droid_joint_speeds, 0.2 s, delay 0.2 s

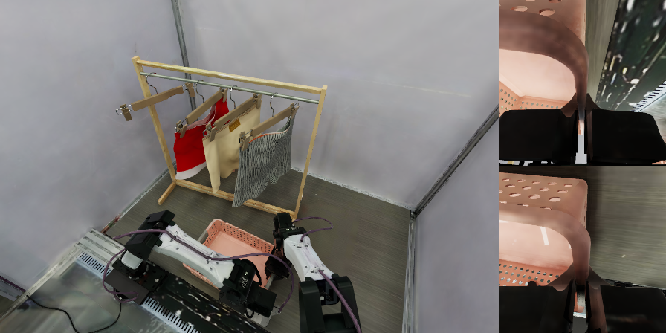R joints 33 88 54 -50 -8 36, 182 -132 63, 2 17 -98, -2 -98 -17, 10. L joints -84 122 95 -72 -10 7, 73 -30 62, 15 13 -98, -99 2 -15, 6. Camera -139 -221 909, 63 33 -71, 46 -89 -1

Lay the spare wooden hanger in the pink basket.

[0.00, -0.02, -0.02, 0.02, 0.00, 0.01, 0.44, 0.01, 0.02, 0.03, -0.02, 0.03, 0.03, 0.44]
